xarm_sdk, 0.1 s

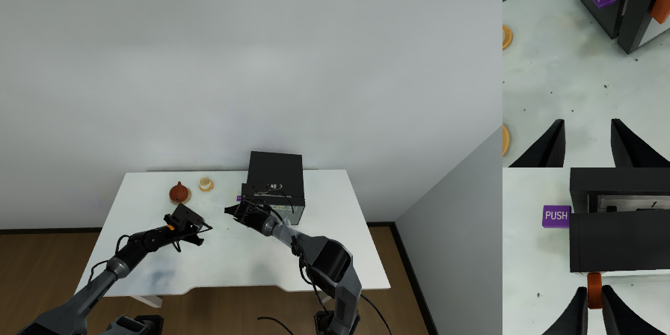R 376 -39 171, 51 -3 -86, -6 -100 0, 10. L 309 148 195, 56 -42 -72, -59 -81 1, 30. Camera -51 -34 945, 64 -2 -77, -3 -100 1
right.set_servo_cartesian([375.7, -39.4, 171.2, -179.7, -30.5, -3.8])
right.set_gripper_position(86)
left.set_servo_cartesian([309.4, 148.4, 195.4, 179.5, -44.3, -36.0])
left.set_gripper_position(254)

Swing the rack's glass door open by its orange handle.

right.set_servo_cartesian([345.1, -49.8, 168.0, -180.1, -30.0, 4.7])
right.set_gripper_position(48)
left.set_servo_cartesian([308.1, 146.6, 197.2, 179.4, -44.4, -36.4])
left.set_gripper_position(252)
